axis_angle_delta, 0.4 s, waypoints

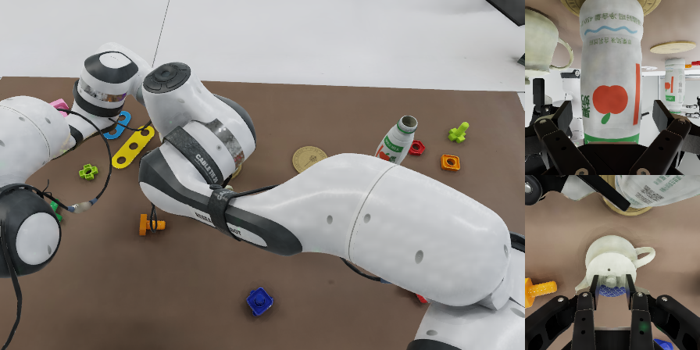R 517 141 87, 0 -1 -100, 6 -100 1, 34. L 637 114 110, -49 -81 -31, 85 -52 1, 87. Camera 167 0 762, 51 2 -86, 4 -100 0

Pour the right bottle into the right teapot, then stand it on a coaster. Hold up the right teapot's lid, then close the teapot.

right position: 0.0 0.0 2.5; rotation: 0.45 -0.22 0.87 0.4; gripper: 3.4
left position: -0.2 0.2 0.4; rotation: 0.90 0.16 -0.41 0.3; gripper: 8.8
